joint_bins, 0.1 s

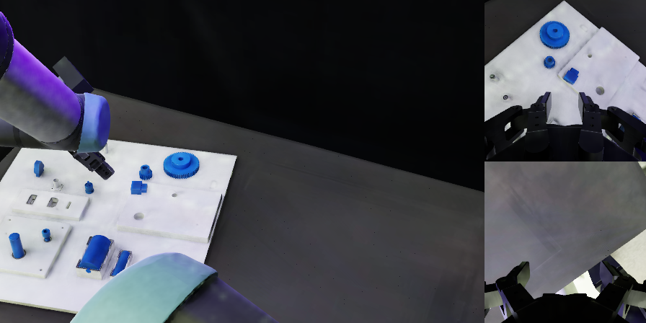R joints -204 -117 116 -89 -90 18, 328 -248 311, -1 1 -100, -67 -75 0, 85. L joints -166 -74 124 -152 -118 51, 492 393 88, 28 -41 -87, -65 -74 14, 35. Camera -317 -148 911, 71 26 -66, 34 -94 0

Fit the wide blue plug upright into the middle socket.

128 128 128 128 128 128 255 129 132 125 133 119 148 105
